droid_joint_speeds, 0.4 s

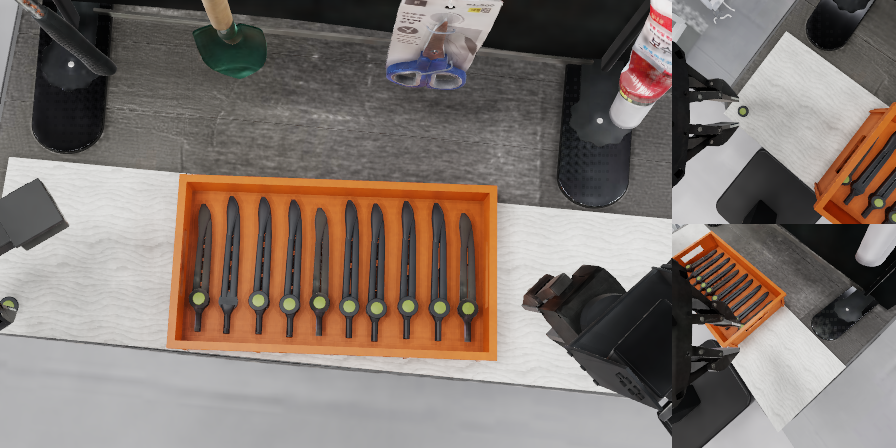R joints -30 -54 56 -105 -142 4 -63, 406 -210 125, 17 19 -97, -65 -72 -25, 31. L joints -53 56 -82 -97 45 68 -18, 378 331 61, 1 0 -100, -79 -61 -1, 30. Camera 298 -21 950, 21 2 -98, 9 -100 0

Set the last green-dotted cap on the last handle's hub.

[0.00, 0.00, 0.00, 0.00, 0.00, 0.00, 0.00, 0.71, 0.06, -0.07, -0.04, 0.15, -0.05, -0.12, 0.00, 0.71]
